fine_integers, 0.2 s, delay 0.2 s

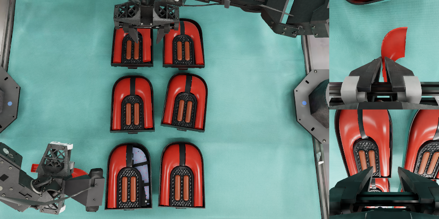R 163 28 92, -17 2 -99, 0 -100 -2, 46. L -171 218 50, 25 -4 -97, -96 12 -25, 4. Camera -192 -10 791, 23 -1 -97, 1 -100 1
16251,2792,9169,-31087,-7,2657,4624,-17142,21803,5028,-19583,22231,-2909,441

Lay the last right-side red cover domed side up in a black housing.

16843,2954,8969,-31048,-19,2540,4638,-17241,21752,5121,-19577,22267,-2917,0
